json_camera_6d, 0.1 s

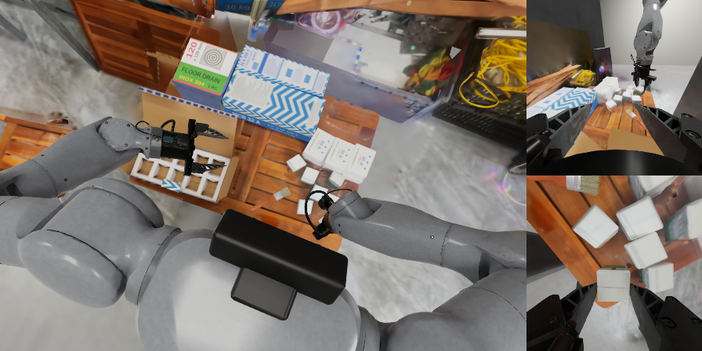R 196 144 960, -1 21 98, 81 -57 13, 42. L -104 -61 838, 94 8 32, -4 99 -13, 70. Camera 1021, 1 -21 -98
{"right": {"position": [0.196, 0.144, 0.960], "rotation": [-0.585, -0.795, 0.162, 0.811, -0.570, 0.132], "gripper": 0.042}, "left": {"position": [-0.104, -0.061, 0.838], "rotation": [0.330, -0.110, -0.937, -0.044, 0.990, -0.132], "gripper": 0.070}}

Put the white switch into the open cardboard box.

{"right": {"position": [0.196, 0.141, 0.952], "rotation": [-0.584, -0.795, 0.162, 0.811, -0.570, 0.130], "gripper": 0.000}, "left": {"position": [-0.094, -0.060, 0.832], "rotation": [0.288, -0.051, -0.956, -0.154, 0.983, -0.099], "gripper": 0.070}}
